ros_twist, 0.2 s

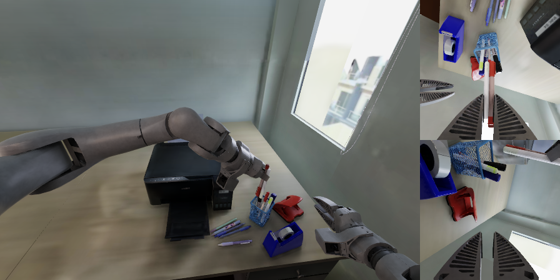R 459 -370 166, 92 -6 -38, 38 21 90, 24. L 517 -173 245, 39 -61 -69, 82 57 -3, 19. Base. Camera 46 28 675, 86 -1 -51, -1 -100 0

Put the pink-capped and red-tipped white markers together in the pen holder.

right_twist: {linear: {x: 0.000, y: 0.000, z: 0.000}, angular: {x: 0.00, y: 0.00, z: 0.00}}
right_gripper: {position: 0.024}
left_twist: {linear: {x: 0.002, y: -0.002, z: -0.061}, angular: {x: -0.06, y: 0.06, z: 0.11}}
left_gripper: {position: 0.014}
cmd_vel: {linear: {x: 0.000, y: 0.000}, angular: {z: 0.00}}
